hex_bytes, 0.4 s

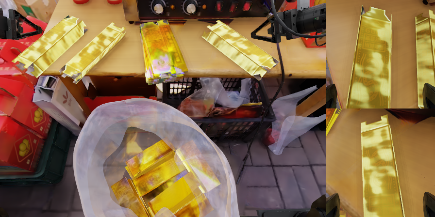R 289 352 447, -55 68 47, 80 28 53, 86. L -375 351 447, 46 68 58, 88 -27 -38, 85. Camera 450, 1 87 49, 100 -1 0

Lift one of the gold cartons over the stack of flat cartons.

7E982C86181C7EF7E621C7E97B484A7F080B80B239
